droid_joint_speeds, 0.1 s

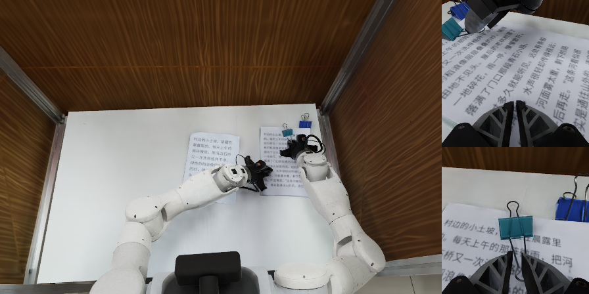R joints -71 -40 58 -79 58 28 -7, 554 -341 24, 74 9 -67, 11 -99 -2, 9. L joints 39 -87 -2 -60 -50 19 -6, 444 -237 10, 29 -74 -61, -93 -37 1, 3. Camera 34 -26 1227, 40 -2 -92, -5 -100 -1

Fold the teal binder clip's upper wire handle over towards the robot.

[0.02, -0.05, -0.04, 0.03, -0.05, -0.01, -0.01, 0.89, 0.00, 0.00, 0.00, 0.00, 0.00, 0.00, 0.00, 0.97]
